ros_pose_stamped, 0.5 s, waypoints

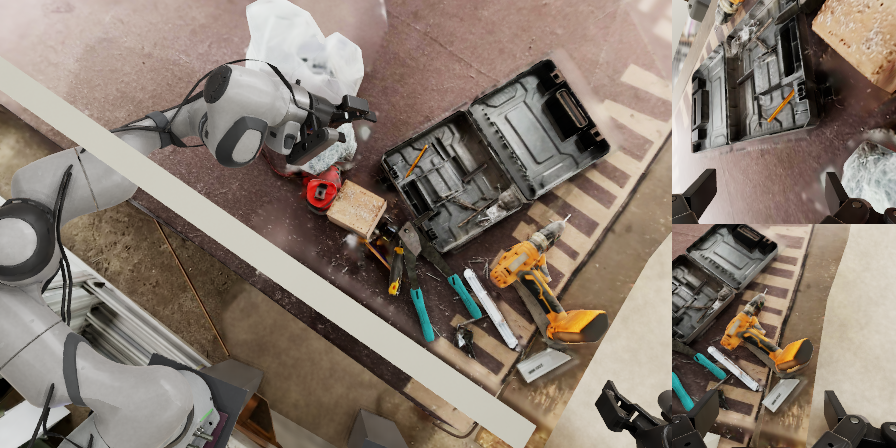R 349 -462 388, 48 1 -88, 0 -100 -1, 88. L 679 99 131, 28 -67 -69, -46 54 -70, 88. Camera 292 2 1257, 16 6 -99, 36 -93 0
right_pose: {position: {x: 0.3489, y: -0.4620, z: 0.3879}, orientation: {x: -0.969, y: 0.004, z: -0.246, w: 0.005}}
right_gripper: {position: 0.0878}
left_pose: {position: {x: 0.6790, y: 0.0993, z: 0.1307}, orientation: {x: -0.279, y: 0.876, z: -0.392, w: 0.033}}
left_gripper: {position: 0.0884}

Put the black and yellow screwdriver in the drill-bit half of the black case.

left_pose: {position: {x: 0.6025, y: 0.1503, z: 0.1313}, orientation: {x: -0.479, y: 0.796, z: -0.362, w: -0.082}}
